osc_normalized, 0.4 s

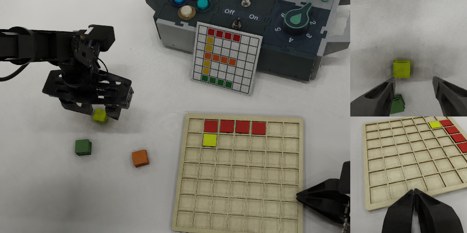R 190 -93 18, 23 81 -54, 96 -28 -1, 0. L 335 264 40, 0 0 -100, -18 -98 0, 47. Camera 0 4 729, 42 16 -89, 7 -99 -14

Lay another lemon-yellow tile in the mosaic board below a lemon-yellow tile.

[0.000, 0.000, 0.000, 0.000, 0.000, 0.000, 1.00, 0.015, 0.055, -0.036, 0.002, -0.006, -0.010, -0.41]
